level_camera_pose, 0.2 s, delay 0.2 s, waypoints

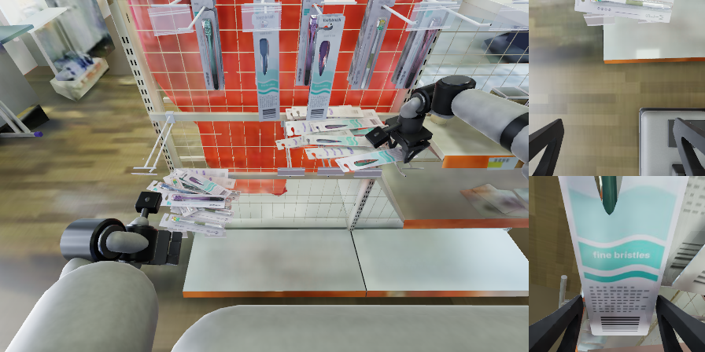R 376 479 553, 14 99 4, -29 1 96, 59. L -249 541 296, -8 89 44, 100 9 0, 89. Base. Camera 1297, 0 72 70, 100 0 0
R594620388514599504471501596059 L438635324492589544600509500089 B500500500

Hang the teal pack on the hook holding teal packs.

R593620389514599504471501596060
